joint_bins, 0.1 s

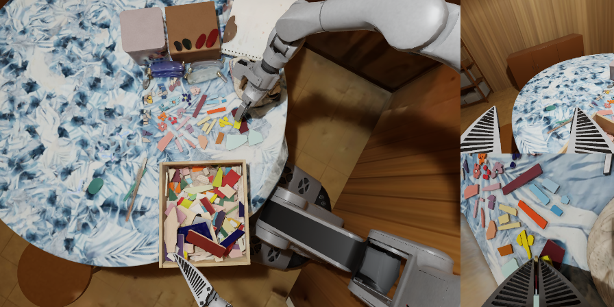R joints 17 -48 -141 -58 139 -45 22, 509 -259 28, 13 53 -83, -20 -81 -55, 4. L joints 85 -4 21 -167 91 71 -70, 471 227 392, 93 -1 -37, -13 -95 -30, 119. Camera 429 -25 954, 5 -11 -99, -90 -44 0

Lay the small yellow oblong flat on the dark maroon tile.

128 128 128 128 128 128 128 37 128 128 128 128 128 128 128 253
